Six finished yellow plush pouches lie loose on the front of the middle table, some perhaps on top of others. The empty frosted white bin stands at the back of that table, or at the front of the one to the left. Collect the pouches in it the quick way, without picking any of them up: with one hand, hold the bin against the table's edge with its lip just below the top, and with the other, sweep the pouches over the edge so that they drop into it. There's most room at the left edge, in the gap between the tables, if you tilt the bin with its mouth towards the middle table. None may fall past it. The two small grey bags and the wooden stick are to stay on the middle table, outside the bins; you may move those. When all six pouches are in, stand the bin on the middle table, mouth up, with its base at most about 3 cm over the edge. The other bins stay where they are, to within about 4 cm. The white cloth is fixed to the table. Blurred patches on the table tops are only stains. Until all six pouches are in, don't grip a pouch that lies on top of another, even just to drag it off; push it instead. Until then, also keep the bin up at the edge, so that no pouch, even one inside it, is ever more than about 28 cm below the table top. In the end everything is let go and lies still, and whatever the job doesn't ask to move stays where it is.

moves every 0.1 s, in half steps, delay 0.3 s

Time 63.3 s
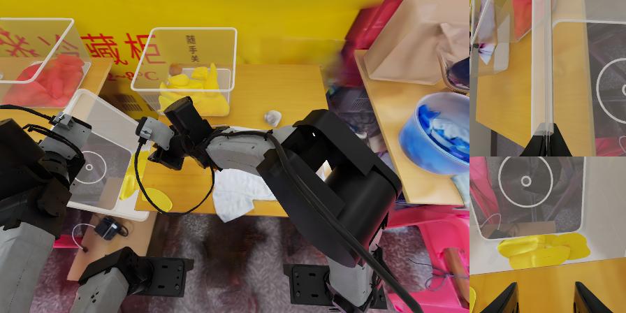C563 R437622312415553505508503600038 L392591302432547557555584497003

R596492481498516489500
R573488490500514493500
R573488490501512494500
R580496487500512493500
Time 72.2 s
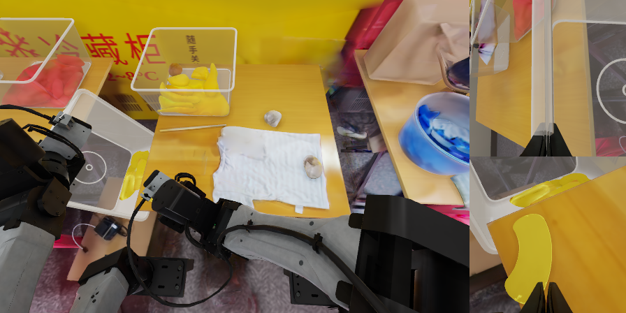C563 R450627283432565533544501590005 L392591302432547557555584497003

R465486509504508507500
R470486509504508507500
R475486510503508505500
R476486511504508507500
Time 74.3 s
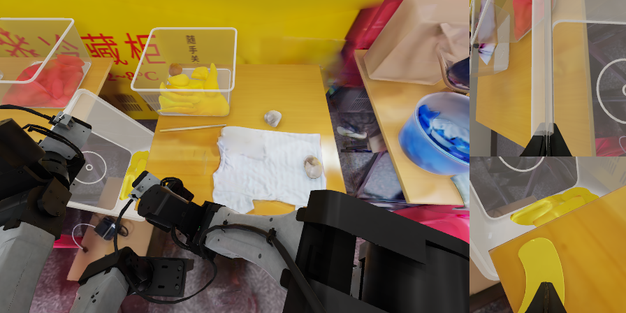C563 R442630284430561537547501588000 L392591302432547557555584497003

R512528497
R507516514499498496500
R501512531499494496500
R489510556499488498500
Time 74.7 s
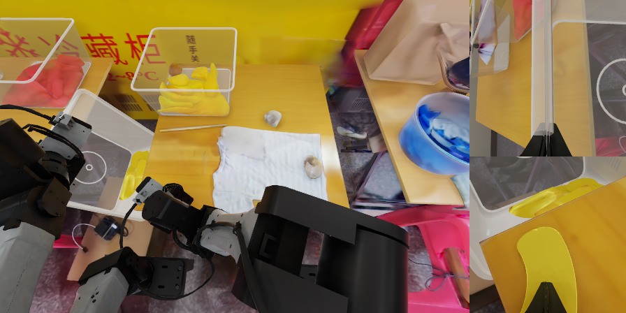C563 R440638284430561537547501588000 L392591302432547557555584497003

R482510573501484497500
R483512564501482497500
R470512552502472499500
R456514546502466499500
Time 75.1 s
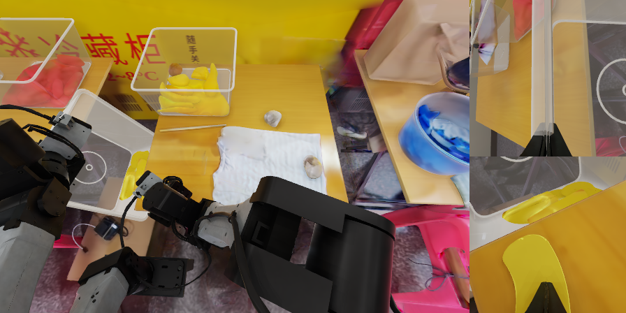C563 R438638290429560537547501588000 L392591302432547557555584497003

R456516539500466500500
R450516529500460500500
R441516520500456500500
R439516517501456502500
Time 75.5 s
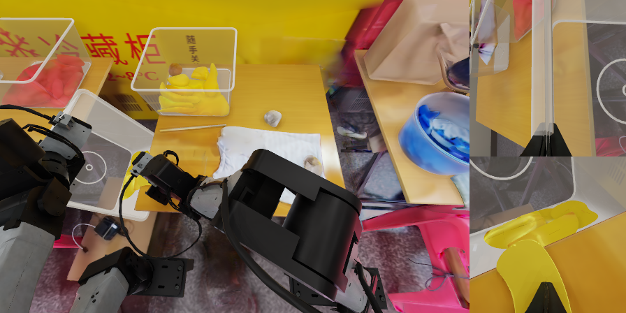C563 R432638302425558532540501592000 L392591302432547557555584497003

R438516515501464502500
R435516518499474503500
R436510519501482504500
R481476511499486503500
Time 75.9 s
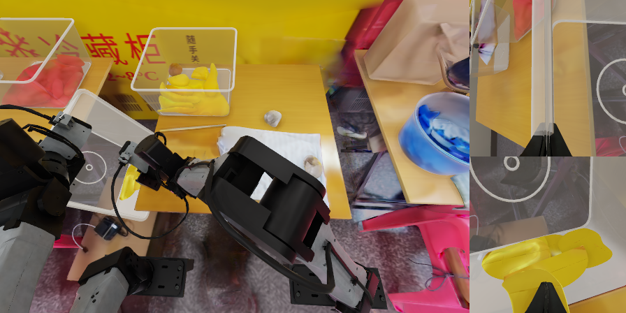C563 R421639308420557519524501597000 L392591302432547557555584497003

R523444502500490500500
R564418495500492500500
R595388498503494505500
R604390500503496505500
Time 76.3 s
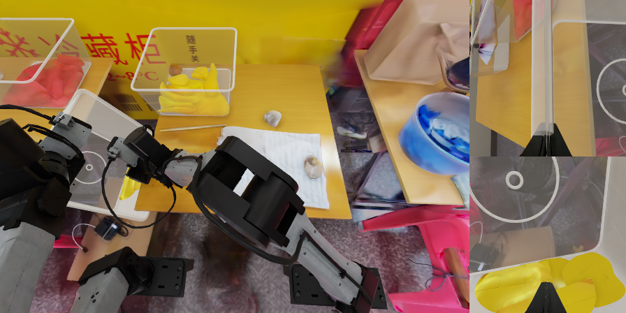C563 R412640311418556513517502598000 L392591302432547557555584497003

R599412496504498502500
R594442485501498497500
R571468481
R573470482498498497500
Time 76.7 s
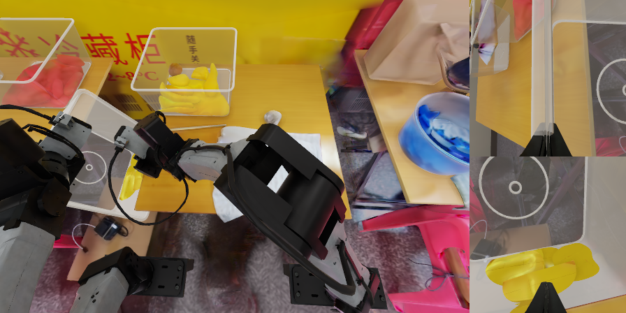C563 R424627312418555515518501598000 L392591302432547557555584497003

R584466485498502497500
R598462484497504495500
R573462487
R573472487501502497514
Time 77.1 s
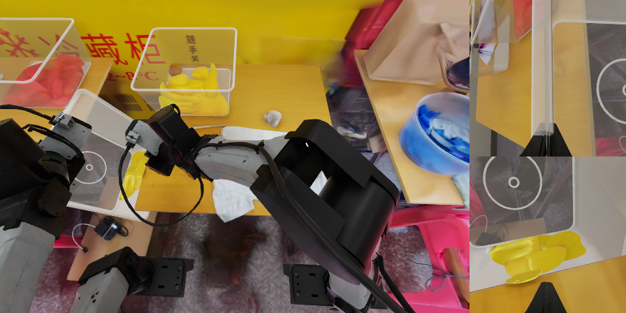C563 R435622310420558516521502598000 L392591302432547557555584497003

R584488482498502494509
R602494479497506492505
R579488485
R578490483499504496508
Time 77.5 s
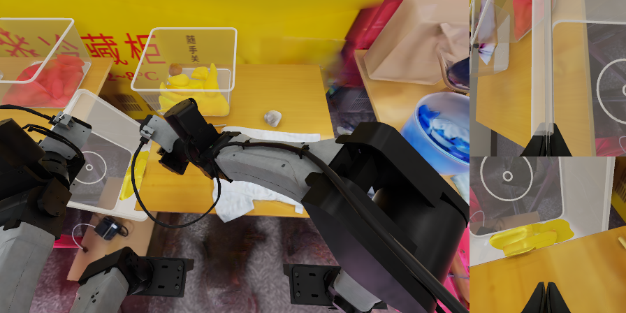C563 R446617310422559519525503597007 L392591302432547557555584497003

R586498481498504494508
R602502479497506492500
R579498485498504494500
R577498482499502496508
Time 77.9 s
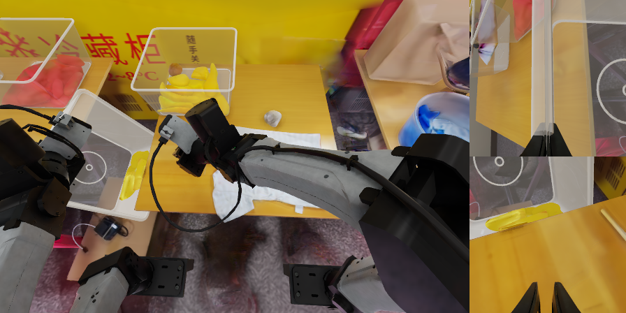C563 R458616309424562522530503595013 L392591302432547557555584497003

R584502477497502495508
R600506473496504493500
R574500477
R573500475498500497508
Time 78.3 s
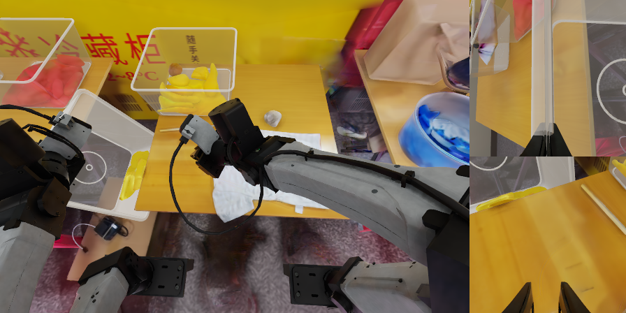C563 R470616308428564526536503593021 L392591302432547557555584497003

R580506472497502495508
R596508471497504495500
R570504475
R568506471498498497509
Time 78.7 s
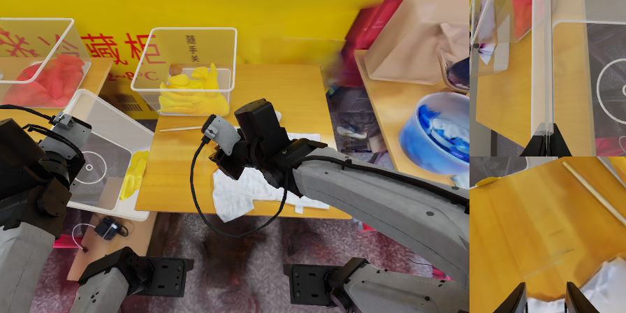C563 R483615308432567529541503591029 L392591302432547557555584497003

R575510468495500496509
R590510468494502494500
R566506472
R563506472499498498508
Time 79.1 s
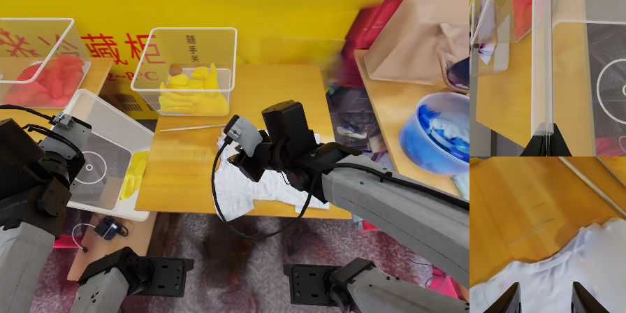C563 R495615307435570532547503588037 L392591302432547557555584497003

R571510466498498497508
R586512466498502497500
R559508470
R556510469499496498508
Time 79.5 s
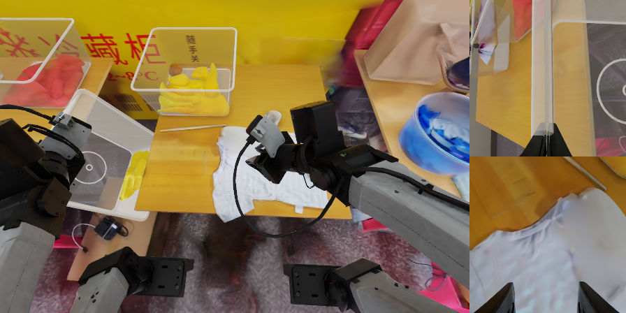C563 R506615306439572534551503586043 L392591302432547557555584497003

R560512467496496498508
R564510469499498498500
R551504473500496500500
R530504473501492502500
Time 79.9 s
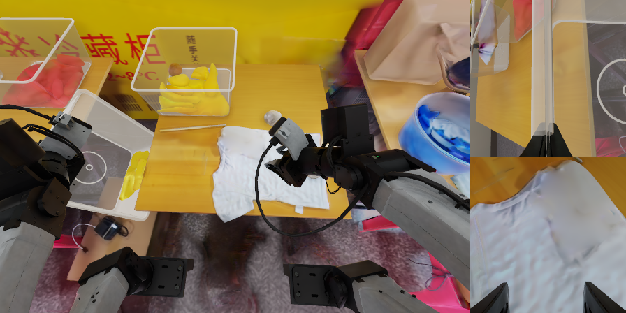C563 R520615305444575536557503582052 L392591302432547557555584497003

R522504475501492502500
R520500479502492503500
R520500479502494503500
R515498483502494503500
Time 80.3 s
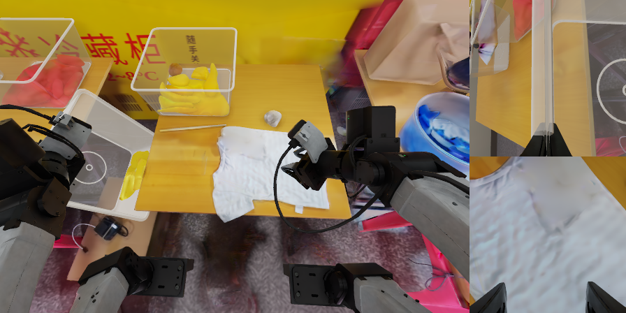C563 R530616303447577536560503580054 L392591302432547557555584497003

R510496483502494503500
R507494486503494505500
R508492487503496505506
R508492487503496505506
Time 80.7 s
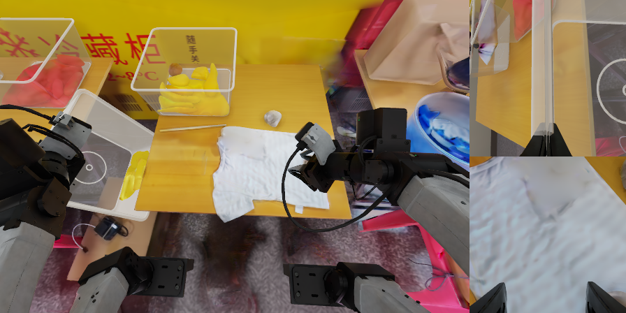C563 R534617302449578536560503580054 L392591302432547557555584497003

R507492486503496505500
R502490489503494505500
R496490491504494507500
R494488492506494506500
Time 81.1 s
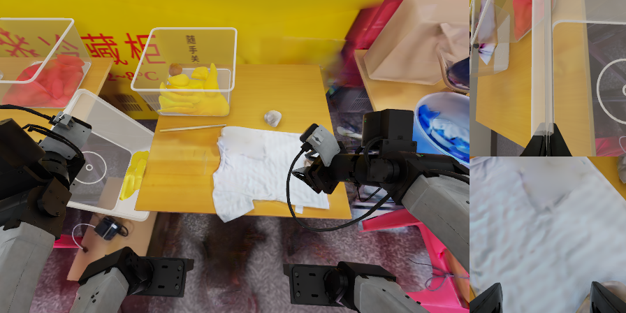C563 R536618301450579536561503579059 L392591302432547557555584497003

R493488493506494506500
R494488492504494507500
R494488492504494507500
R494492492503496505500
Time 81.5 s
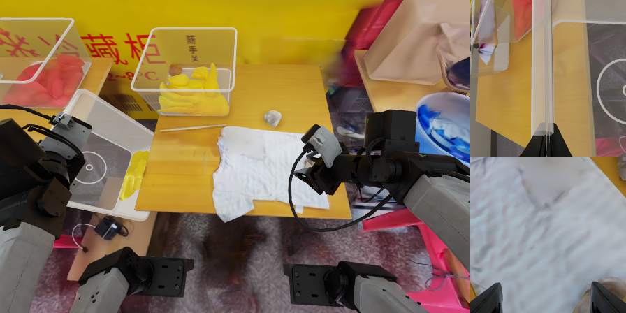C563 R537618301450579536561503579059 L392591302432547557555584497003

R494494494
R497500495
R498504494
R499506496
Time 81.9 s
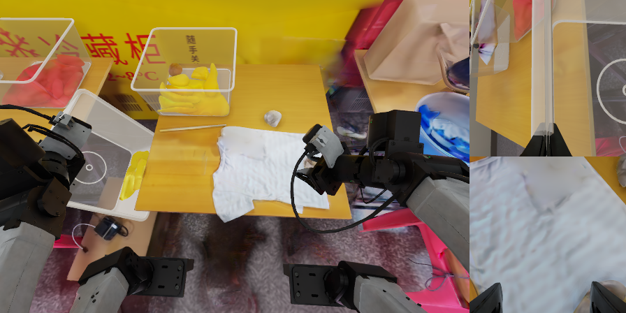C563 R537616301447577537559502580059 L392591302432547557555584497003

R501506497
R501506497
R501506497
R501506497
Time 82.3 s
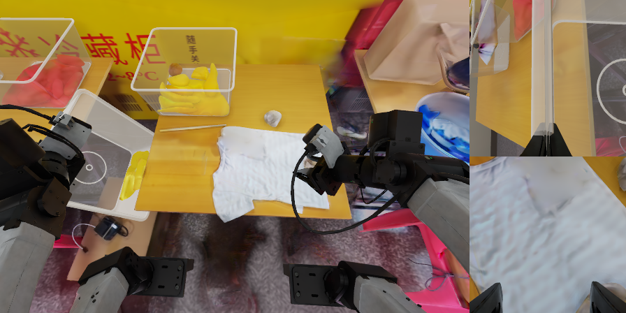C563 R536616301447576537559502581059 L392591302432547557555584497003

R501506497
R501506497
R501506497
R501504497
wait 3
R474504501501496502500
R445506501502492503500
R422506502502490506489
R416506501499492506489
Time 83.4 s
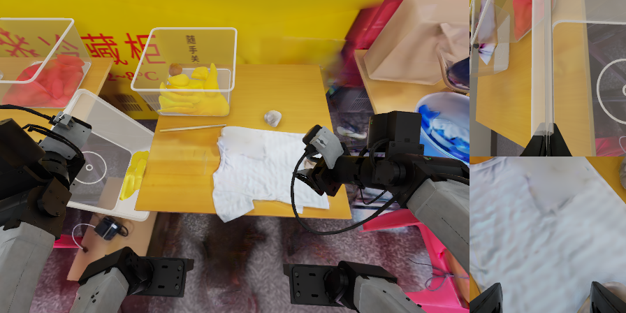C563 R536616300447576536559503581059 L392591302432547557555584497003

R416508501497494507495
R445510501495500503500
R445516501493500504493
R436516505495498503493
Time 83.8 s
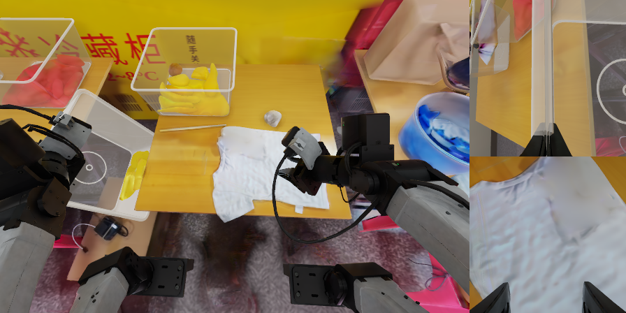C563 R523616301441573535551500586049 L392591302432547557555584497003

R420516503496494505500
R445514501494500502500
R445514501495500503492
R434510506498498504492
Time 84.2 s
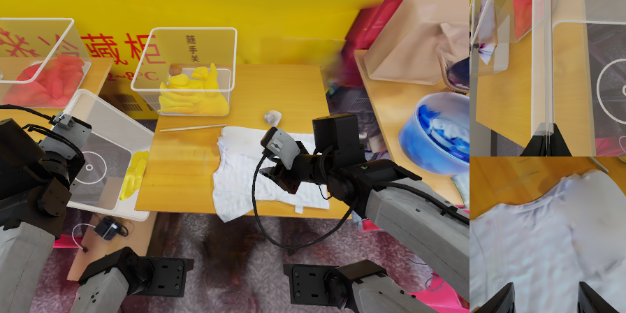C563 R512617301437571532546501589043 L392591302432547557555584497003

R418514504498494504500
R443510505
R440502514499498503493
R427492520504496507493
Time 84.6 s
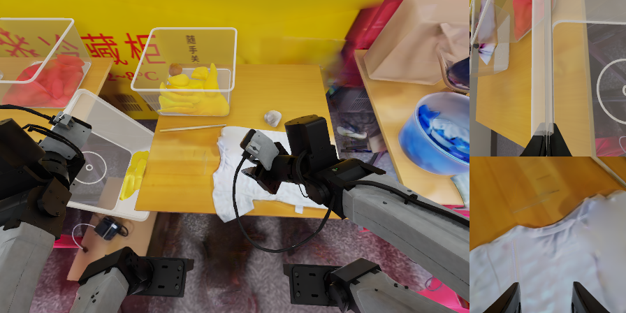C563 R500620301434569528541502591035 L392591302432547557555584497003

R408490521506494508500
R431486520506496506500
R430486521506498506493
R420484525507496507493
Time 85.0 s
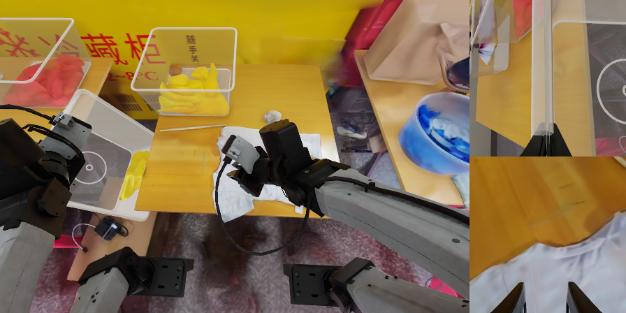C563 R490623300431569523536504593029 L392591302432547557555584497003

R403486524507492510500
R428486522506496508500
R427490520504496507492
R417492520507496507492
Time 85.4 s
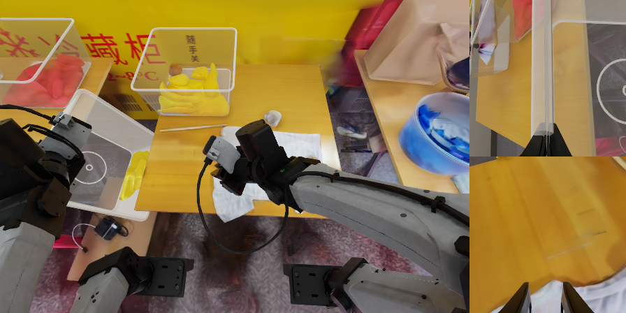C563 R479624300429567521531504595022 L392591302432547557555584497003

R401494521508492509500
R401500518506494508500
R402506520504494507500
R407506519504496507500
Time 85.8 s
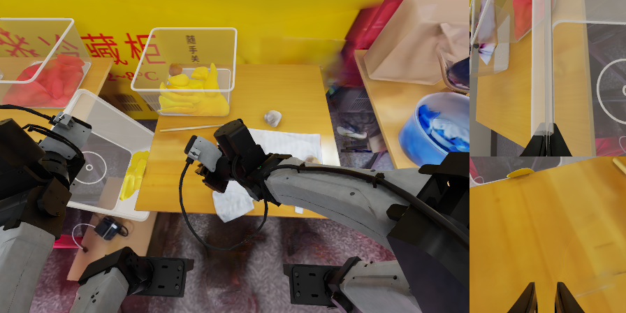C563 R468626301426565518526504596015 L392591302432547557555584497003

R408510521506496506500
R408514521507498507500
R415514521507498507500
R416520518503500505500
